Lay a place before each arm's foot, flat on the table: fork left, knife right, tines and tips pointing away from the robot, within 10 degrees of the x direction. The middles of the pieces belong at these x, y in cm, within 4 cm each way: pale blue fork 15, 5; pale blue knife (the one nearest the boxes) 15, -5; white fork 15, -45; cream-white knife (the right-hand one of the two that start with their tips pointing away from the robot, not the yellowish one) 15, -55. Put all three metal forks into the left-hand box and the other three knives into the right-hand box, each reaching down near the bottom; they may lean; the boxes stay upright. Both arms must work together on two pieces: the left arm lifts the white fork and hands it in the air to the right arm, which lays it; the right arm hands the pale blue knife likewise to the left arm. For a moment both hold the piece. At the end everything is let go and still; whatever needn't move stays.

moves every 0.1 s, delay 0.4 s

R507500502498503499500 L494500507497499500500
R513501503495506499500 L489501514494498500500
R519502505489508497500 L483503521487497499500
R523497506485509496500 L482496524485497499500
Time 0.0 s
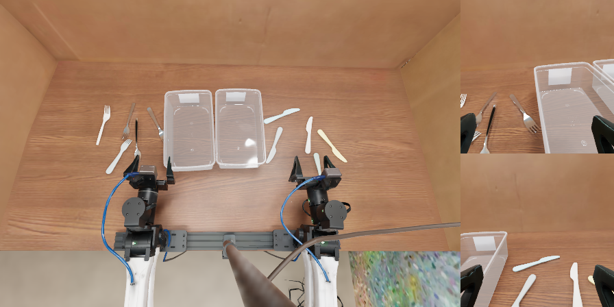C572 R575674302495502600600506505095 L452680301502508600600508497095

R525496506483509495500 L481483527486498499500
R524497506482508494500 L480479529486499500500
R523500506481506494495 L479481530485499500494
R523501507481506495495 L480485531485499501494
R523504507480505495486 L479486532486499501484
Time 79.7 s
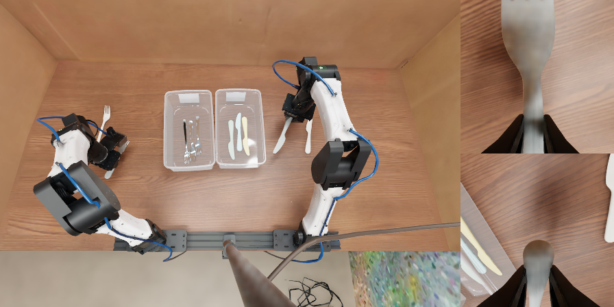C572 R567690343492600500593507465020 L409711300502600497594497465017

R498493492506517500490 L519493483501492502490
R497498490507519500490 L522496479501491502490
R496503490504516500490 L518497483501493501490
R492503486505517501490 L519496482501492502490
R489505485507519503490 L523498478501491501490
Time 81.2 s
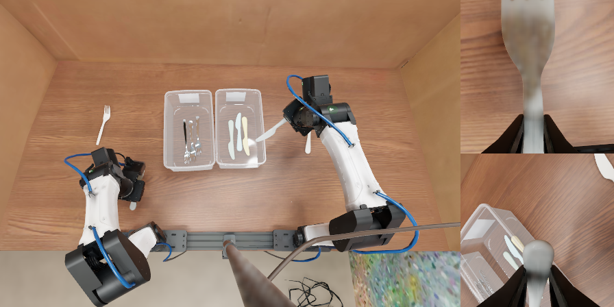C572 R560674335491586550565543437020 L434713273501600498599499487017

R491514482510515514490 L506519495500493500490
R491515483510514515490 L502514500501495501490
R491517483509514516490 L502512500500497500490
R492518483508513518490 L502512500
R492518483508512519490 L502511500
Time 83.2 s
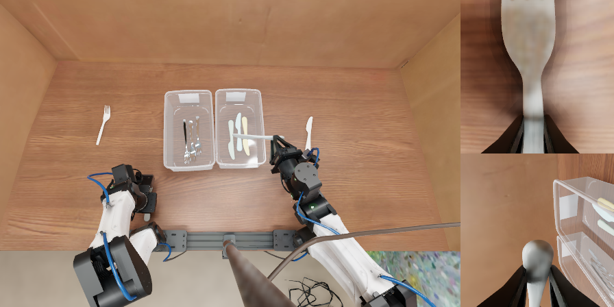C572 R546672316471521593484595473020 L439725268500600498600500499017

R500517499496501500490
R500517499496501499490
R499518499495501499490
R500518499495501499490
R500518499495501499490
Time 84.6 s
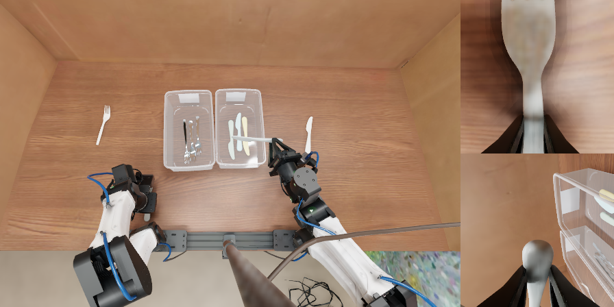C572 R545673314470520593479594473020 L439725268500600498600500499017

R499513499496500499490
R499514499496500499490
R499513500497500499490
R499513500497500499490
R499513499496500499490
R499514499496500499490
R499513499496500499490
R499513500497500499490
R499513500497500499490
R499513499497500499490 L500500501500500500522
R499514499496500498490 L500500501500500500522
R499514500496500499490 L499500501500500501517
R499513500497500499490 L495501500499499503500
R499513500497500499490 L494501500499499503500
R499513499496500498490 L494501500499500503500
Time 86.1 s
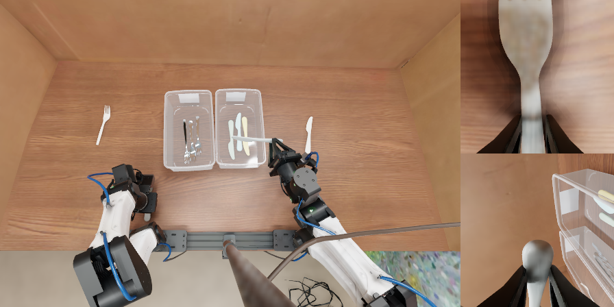C572 R546673314470520593479594473020 L441725268503600499600497498036

R499514499496500498490 L494487500500499504500
R499513500497500499490 L493474500500499504500
R499512500497500499490 L492453503504495509500
R499512500497500499490 L488435514511491515500
R499513500497500499490 L489428516516487518500
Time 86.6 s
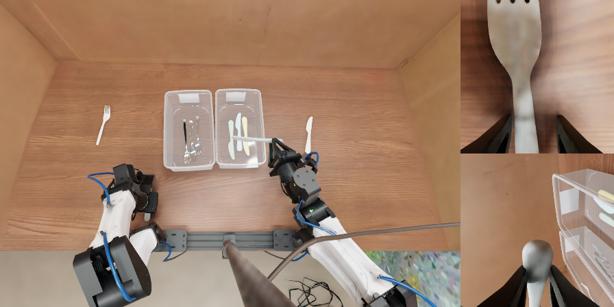C572 R546673314470520593479594473020 L441725268503600498600497499037

R499513500497500499490 L491427515518484519500
R499513500497500499490 L498428514521486517500
R499514499496500498490 L504427515524489515500
R499514499496500498490 L512432516526494510500
R499511499497500499490 L517438517526497506500
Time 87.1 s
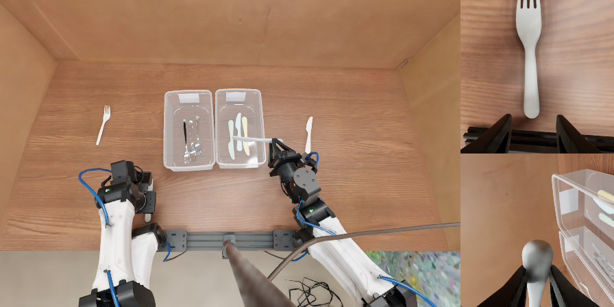C572 R546673314470520593479594474020 L442704267492600505600508505037

R499511499497500499490 L522448517525500501500
R499511499497500499490 L526454518525501497500
R499511499497500499490 L527461517524500494500
R499510500497500499490 L528466518523498491500
R500507500 L521471516519495491500
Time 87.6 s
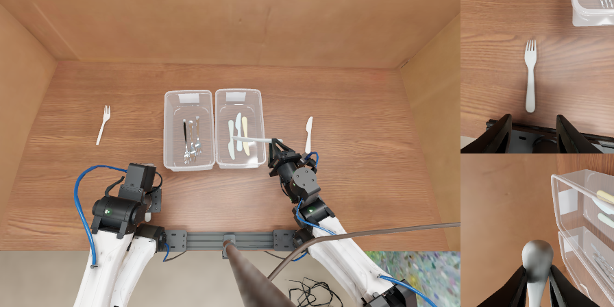C572 R546674314470520593479594473020 L452681272485593534599515503037

R500504500 L522473517518493489500
R500503500 L526474519518493487500
R500503500 L523478517515493488500
R500503500 L523482517514491487505
R500503500 L527484518514490484505
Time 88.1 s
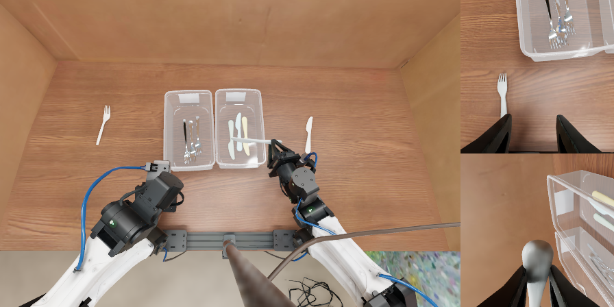C572 R545675314470522593480594471020 L466673277498584554600504497037

R500503500 L519489514511490488500
R500503500 L518495513508488488500
L523496516509487486500
L515497513507489489500
L514499513507488489500
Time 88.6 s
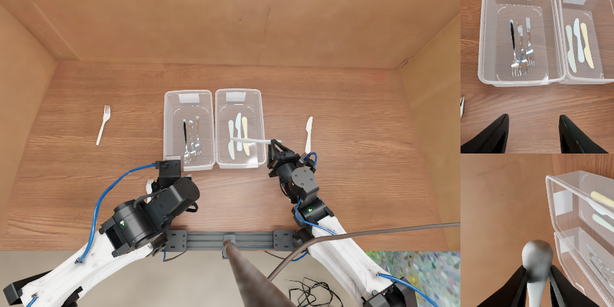C572 R545676314470522593480594471020 L481667283514573567598482499042

L520497515508487485500
L526496517508485482500
L525499517506484482500
L523499517506483481505
L522499517506483481505
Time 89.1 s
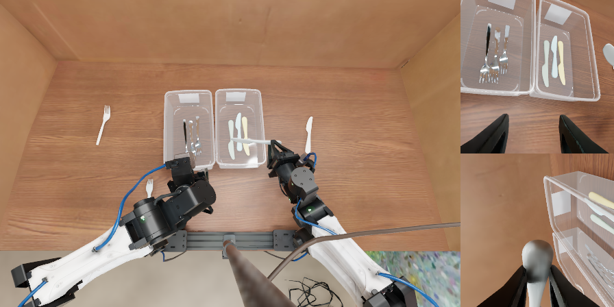C572 R545676314470523593480593470020 L494666288523563574592460506042

L521497517506482480500
L521498517505482480500
L520499518505482480500
L519499518504482480500
L519499518504483480500
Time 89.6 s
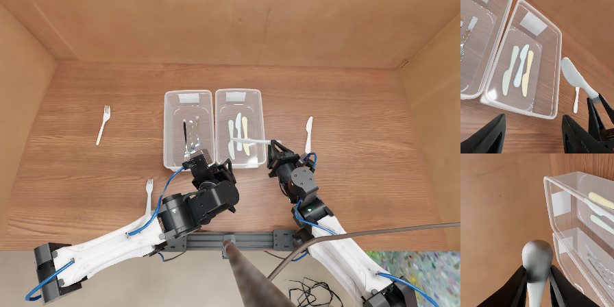C572 R545676314470523593480593470020 L509667294527552581575436516046

L520498519504483480500
L520496521505483480500
L519493522505484481500
L515487520505486483500
L509485520505487487500
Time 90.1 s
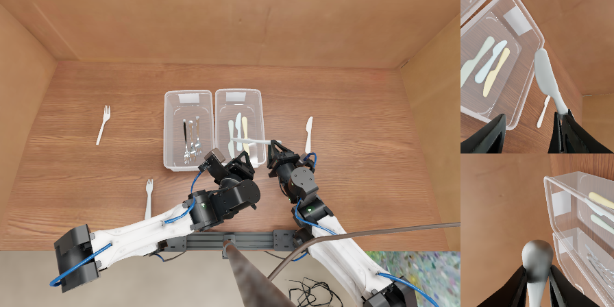C572 R545676314470523593480593470020 L522670301526542587550417525046

L505485520504489490500
L503486519504490493500
L501486519504491494500
L499485518504491495500
L498486517504492496500
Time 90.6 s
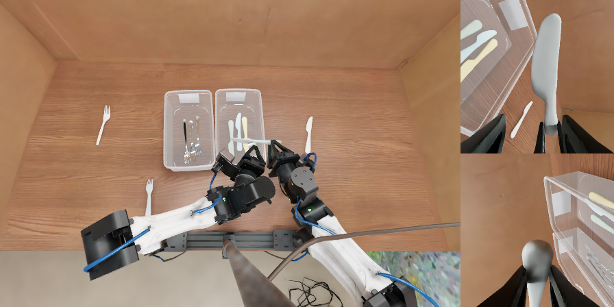C572 R545676314470523593480593470020 L530673306521537591532410529046

L499486517504493496500
L499486517504493497500
L499486517504493498500
L498485514504494498500
L497484512504494498500
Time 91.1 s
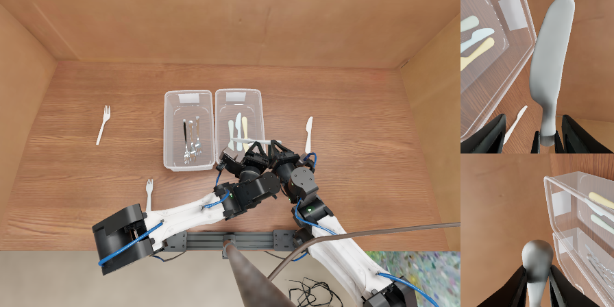C572 R545676314470523593480593470020 L532674309518535592527408530046

L496483510504495498500
L496483510504495498500
L496484510503495498500
L496484510503495499500
L496484509503495499500
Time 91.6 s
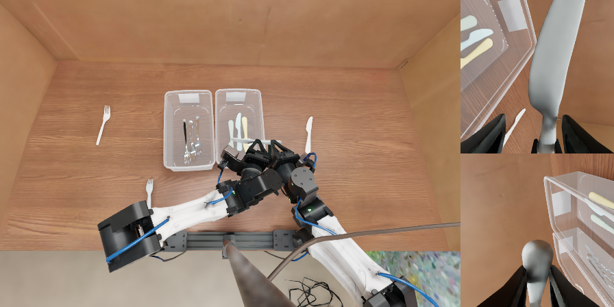C572 R545676314470523593480593470020 L532675311517535592526408530046

L496485509503495499500
L495486509503495499500
L495486509503495499500
L496486509503495500500
L496486509503495500500
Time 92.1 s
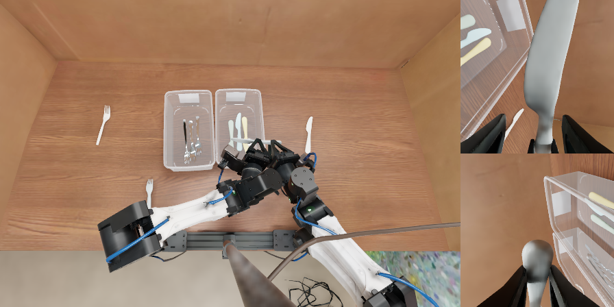C572 R545676314470523593480593470020 L532675311517535592525408530046

L496486509503495500500
L495486509503496499500
L495486509503496499500
L496488507503496500500
L497488505503497500500
L497488505503497500500
L498490505502497500500
L498490505502498500500
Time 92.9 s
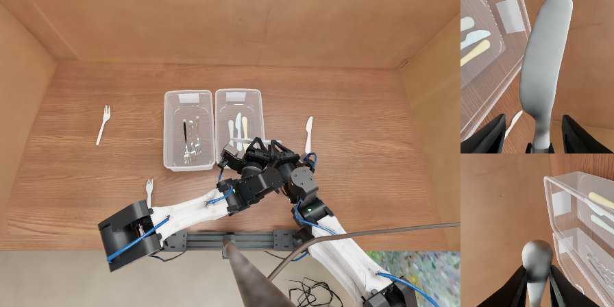C572 R545676314470523593480593470020 L532674312516534593524408530046

L498490505502498500500
L498491505502498500500
L498491505502498500500
L498491505502498500500
L498491505502498500500
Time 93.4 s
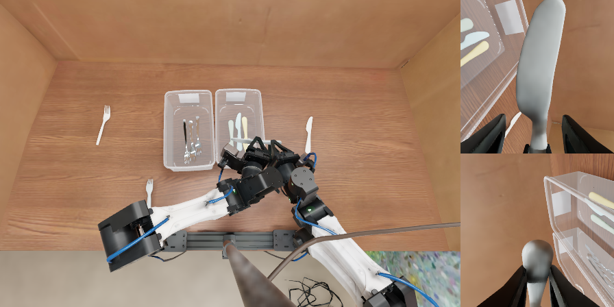C572 R545676314470523593480593470020 L532673313515534593524408530046

L497492508502498500500
L497494511
L498496508502499501460
L500497505501500501460
L501496502501500501476
R499503499 L501496502501500500480
R499503499 L501496502501500500480
R499503499 L501496502501500500480
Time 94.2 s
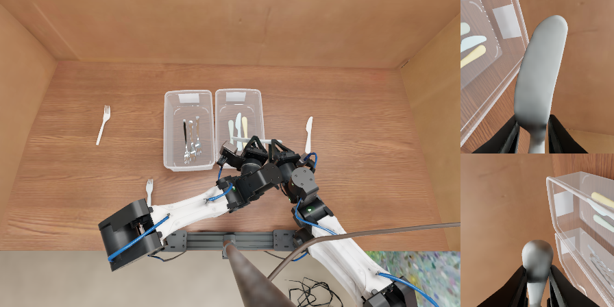C572 R546675314471522593479594472020 L531673315514533594523407529020

R499502499 L501496502
R499502499 L500496502
R499502499 L500496502
R499502499 L500496502
R499502499 L500496502
R499502499 L500495502
R499502499500499499524 L500495502
R499501499500499499524 L500495502
R499501499500499499519 L500496501
R499498500
R499497500
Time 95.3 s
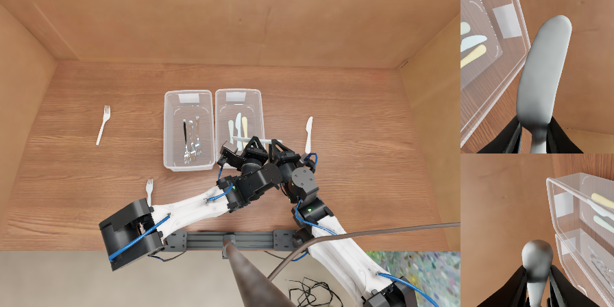C572 R546676314471522593479593471024 L531673315514533593523407529020

R499497500
R506495494500497498500
R513492488498495495500
R521489491496490491500 L488499493499501501490
R526485500495486489500 L473497489498501503490
R523481508497483488500 L462498481495504506490
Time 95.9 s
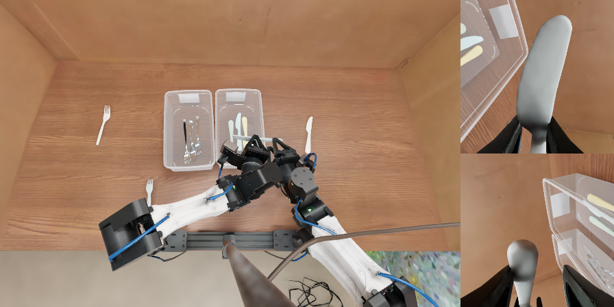C572 R546677313471525592481593469044 L532672315514532593524407529020

R513474511500479489500 L459502475493508510490
R506476511502479490500 L466507476492511511490
R508479512502479490500 L469512475490514512490
R513480514502480489500 L469515473488515514490
R514479515503483489500 L472515474489515513490
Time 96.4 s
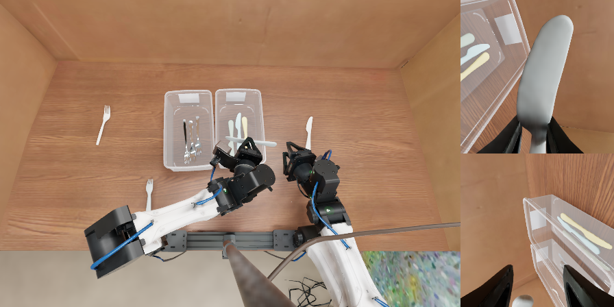C572 R560679312468545584498588452044 L522669311514536592529409531020

R515480517504483488500 L473513473489516512490
R517479519504483487500 L471516471488516513490
R518481520504485487500 L474517473489515512490
R520483522504484486500 L474516473489516512490
R523485522503485486500 L472518471488517514490
